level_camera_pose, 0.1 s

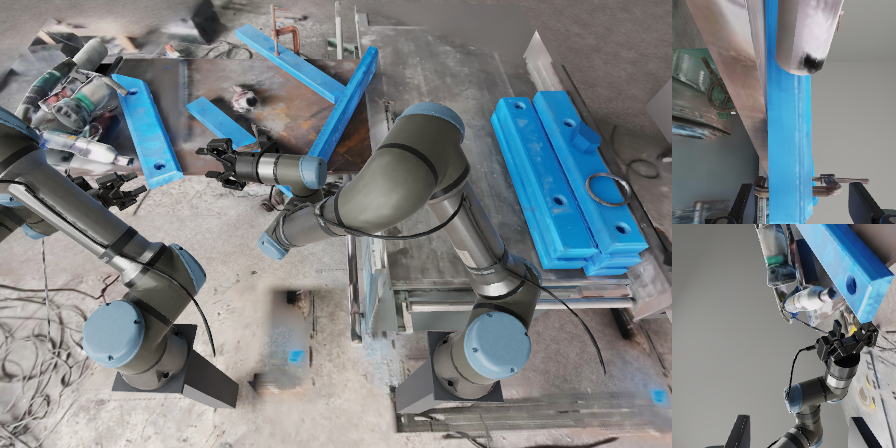R -322 734 633, -94 20 26, 13 95 -28, 65. L -597 933 722, 82 -1 57, -1 -100 0, 64. Camera 955, 2 85 52, 100 -2 0
R419684408406520526513595472065 L351733430582499557499400500064

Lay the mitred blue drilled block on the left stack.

L356733434584500554500400500065
